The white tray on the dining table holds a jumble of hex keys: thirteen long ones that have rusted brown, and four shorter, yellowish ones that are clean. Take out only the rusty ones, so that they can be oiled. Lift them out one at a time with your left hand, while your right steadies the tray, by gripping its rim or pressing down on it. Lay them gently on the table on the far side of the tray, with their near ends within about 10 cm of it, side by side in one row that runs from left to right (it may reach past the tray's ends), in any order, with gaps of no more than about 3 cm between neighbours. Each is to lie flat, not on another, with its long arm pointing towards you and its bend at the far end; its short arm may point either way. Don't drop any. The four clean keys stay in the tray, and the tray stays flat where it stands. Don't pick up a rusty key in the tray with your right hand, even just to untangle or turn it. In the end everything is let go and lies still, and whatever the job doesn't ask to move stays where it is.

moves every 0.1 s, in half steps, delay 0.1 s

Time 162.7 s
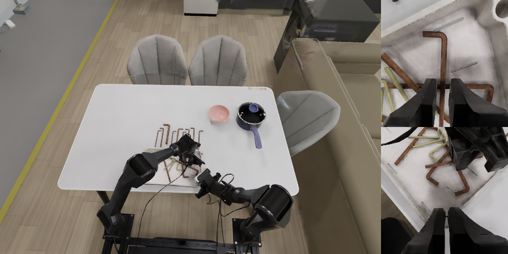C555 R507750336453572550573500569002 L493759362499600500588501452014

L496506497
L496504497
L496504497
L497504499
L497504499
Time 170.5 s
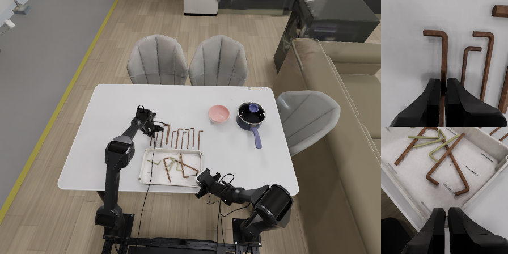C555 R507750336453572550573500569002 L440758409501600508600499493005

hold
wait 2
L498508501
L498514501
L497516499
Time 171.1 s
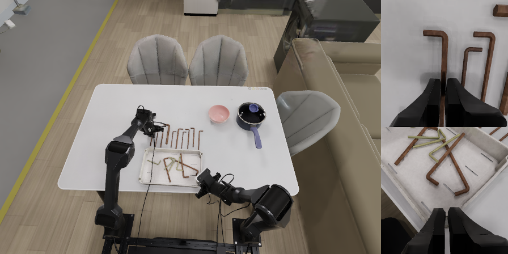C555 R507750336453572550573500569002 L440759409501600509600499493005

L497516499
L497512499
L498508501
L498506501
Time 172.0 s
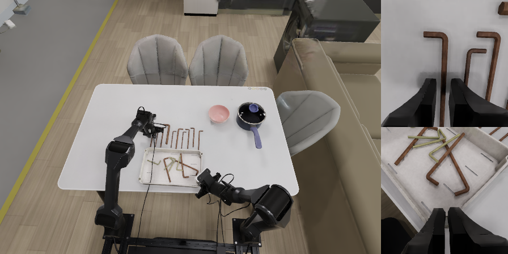C555 R507750336453572550573500569002 L440761409501600509600499493014

L499504498
L499504498
L499504498
L499504498
L502468490498500501506
L506432484498498501506
L518428458497494499500
L529426440499490498500
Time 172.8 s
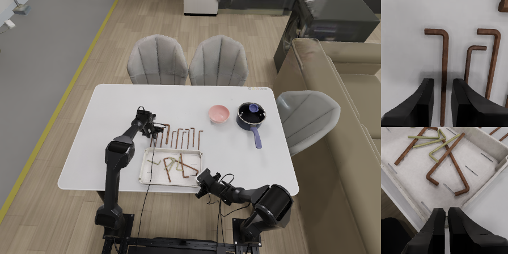C555 R507750336453572550573500569002 L440759407501600508600500493019

L540434430501486497500
L536456450501490497500
L535470448501488497500
L538478440499486498500
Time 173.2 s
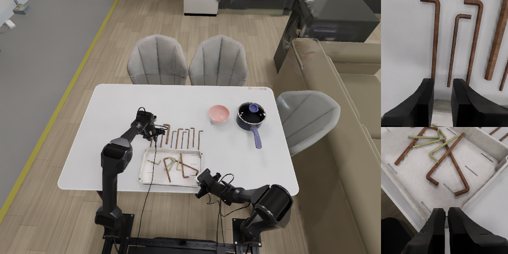C555 R507750336453572550573500569002 L444751397501600506600499499019

L541482428499482498500
L536484445499488498500
L536486445499488498500
L537486438499486498500
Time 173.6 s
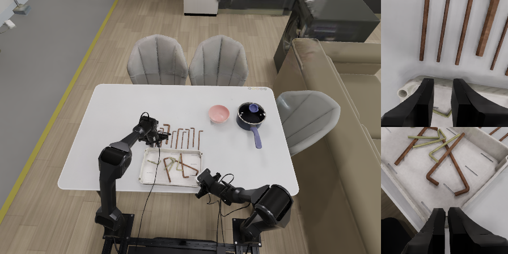C555 R507750336453572550573500569002 L449749387500600504600499506019

L540488426497482499500
L535490442499486498500
L533492443497486499500
L536494435497484499500
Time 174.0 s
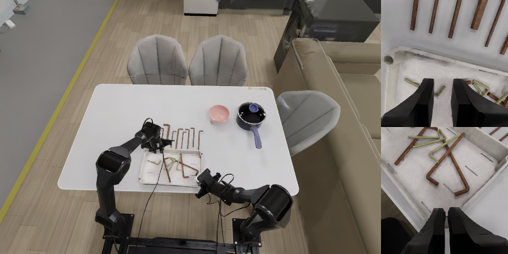C555 R507750336453572550573500569002 L454748376500600503599499514019

L541494423496482500500
L534496440497488499500
L532498441496488500500
L533500434496486500500
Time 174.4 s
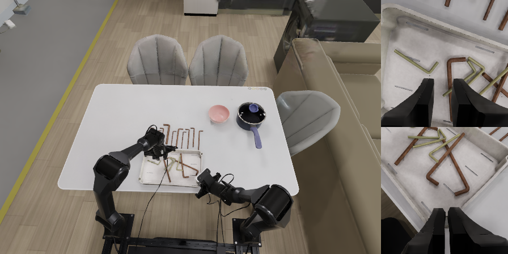C555 R507750336453572550573500569002 L459747366500600503598499521019

L537500423494482501500
L529500440496486500500
L525512451496490500500
L522522457496492502500
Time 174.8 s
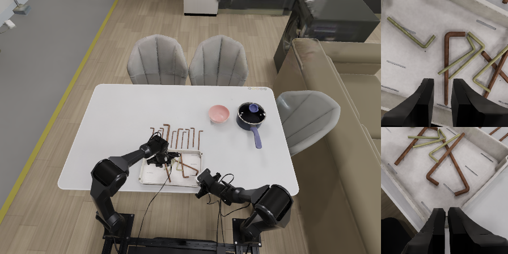C555 R507750336453572550573500569002 L463747357500600502596499528019

L521526459496494502500
L518524463496494502500
L511518473
L507518481
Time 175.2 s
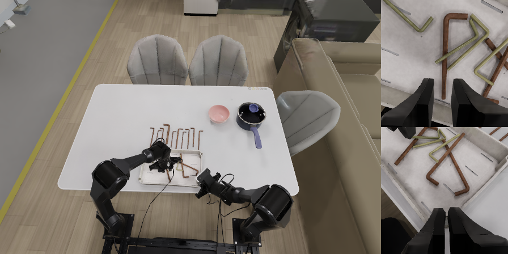C555 R507750336453572550573500569002 L466750351500600502595499530019

L503520488
L502522490
L502524490
L502526490495500503500
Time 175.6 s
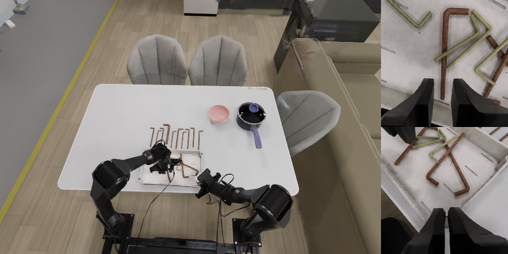C555 R507750336453572550573500569002 L467752350501600503595498531019

L501530488494500505500
L501526488494500505500
L501520488494500505500
L499516489494500505500
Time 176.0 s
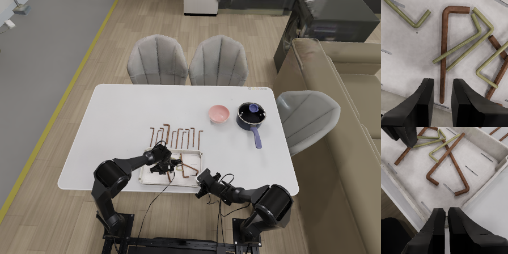C555 R507750336453572550573500569002 L467754350501600503595498531019

L499514489494500505500
L499514489494500505500
L499512489495500504500
L500510491
L500504496
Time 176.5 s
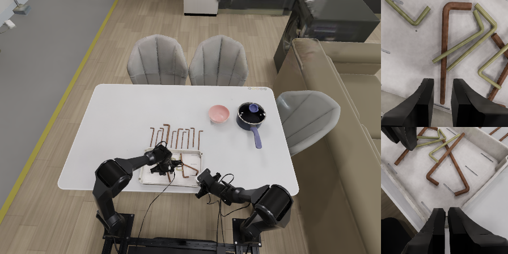C555 R507750336453572550573500569002 L467755350500600502595499531019

hold
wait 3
L500508500
L500516500
L500520500
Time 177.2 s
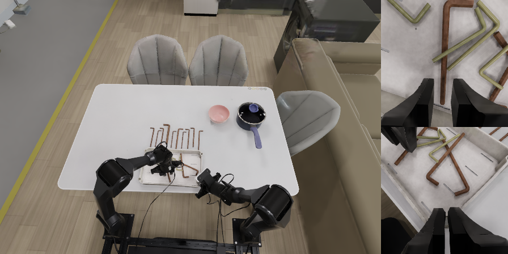C555 R507750336453572550573500569002 L467756349500600501595500531019

L500520500
L500520500
L500518500
L500514500
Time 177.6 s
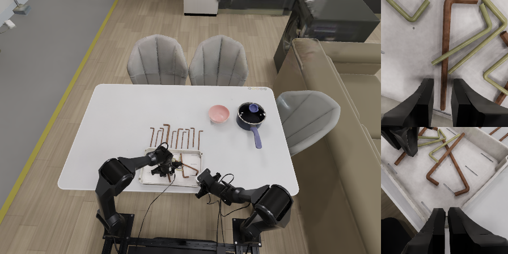C555 R507750336453572550573500569002 L467759349499600500595501531019

L498512501
L497508499
L499506498
L497506499
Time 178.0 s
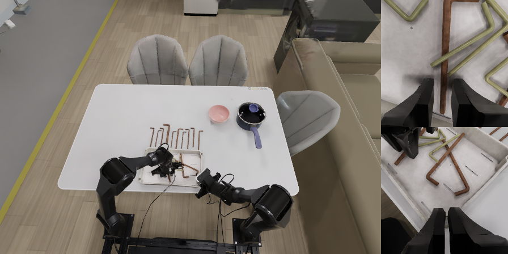C555 R507750336453572550573500569002 L467760349499600501595500531019

L497506499
L497506499
L497506499
L497506499
L499504498
L499504498500500500481
L498506501500500500481
L500506500500500500493
L500504500500500500495
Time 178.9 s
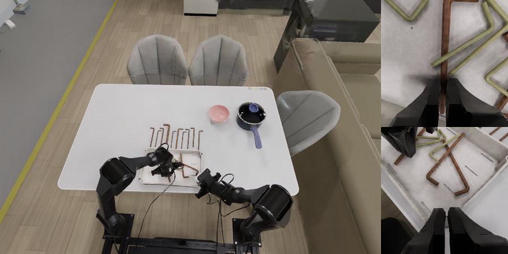C555 R507750336453572550573500569002 L467760349499600501595500531006

L500504500498500501495
L500504500498500501495
L500504500
L500504500
L489502496
L477498493
L466494489
L455488484
L460476486
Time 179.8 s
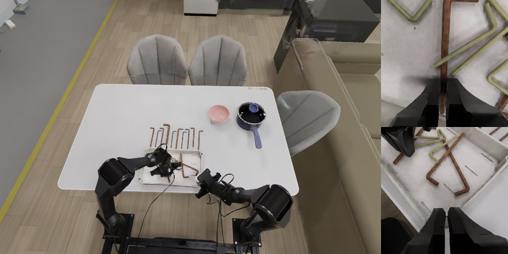C555 R507750336453572550573500569002 L465760349501600502595499531006

L472462491
L486450498
L493442499
L496440502
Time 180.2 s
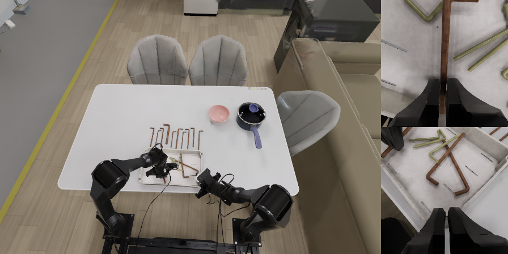C555 R507750336453572550573500569002 L461757346499600500595501531006

L500438504
L501452506
L500468504
L500478504
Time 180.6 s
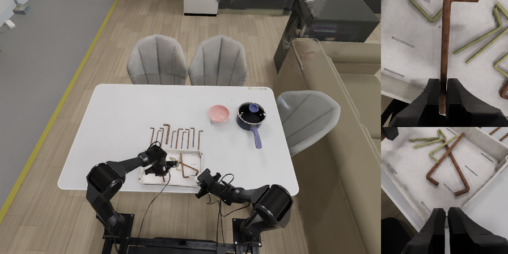C555 R507750336453572550573500569002 L461751346499600500595501531006

L501480506
L500480504
L501480506
L500484504
